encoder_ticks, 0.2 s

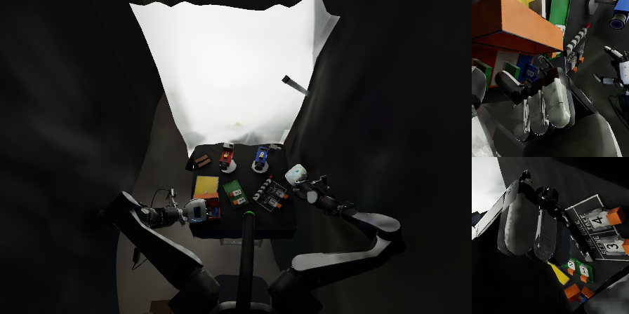R joints -35 -39 45 -127 -17 44, 424 -270 91, 0 1 -100, -92 -40 0, 97, tips 26 133 65, 32 7 74, 20 72 4, 37 72 -9, 51 70 -22. L joints 76 -35 45 36 -65 77, 299 213 59, 0 -1 -100, 12 -99 1, 16, tips 28 -94 80, 26 -51 81, 14 -73 20, 29 -74 7, 44 -78 -6. Camera -118 18 1182, 54 2 -84, 1 -100 -1
1649,1609,2562,603,1854,2551,97,26,133,65,32,7,74,20,72,4,37,72,-9,51,70,-22,2913,1654,2555,2454,1309,2923,16,28,-94,80,26,-51,81,14,-73,20,29,-74,7,44,-78,-6

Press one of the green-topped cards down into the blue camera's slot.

1649,1609,2562,603,1854,2551,97,26,133,65,32,7,74,20,72,4,37,72,-9,51,70,-22,2913,1637,2562,2450,1319,2931,22,28,-93,80,26,-51,81,14,-73,20,29,-74,7,44,-78,-6
